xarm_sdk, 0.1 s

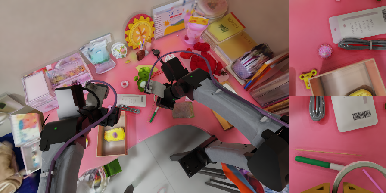R 286 -165 111, 27 32 -91, 68 -73 -5, 6. L 354 47 177, 39 -40 -83, -70 -71 1, 92. Camera 115 10 702, 34 -21 -92, -52 -85 0
right.set_servo_cartesian([285.7, -165.2, 110.5, -176.9, -24.7, 41.8])
right.set_gripper_position(52)
left.set_servo_cartesian([353.8, 46.8, 177.3, 179.6, -33.9, -44.4])
left.set_gripper_position(845)

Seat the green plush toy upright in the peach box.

right.set_servo_cartesian([272.0, -200.6, 120.2, -180.0, -27.5, 38.7])
right.set_gripper_position(0)
left.set_servo_cartesian([368.8, 13.7, 182.9, 179.6, -37.8, -51.7])
left.set_gripper_position(848)
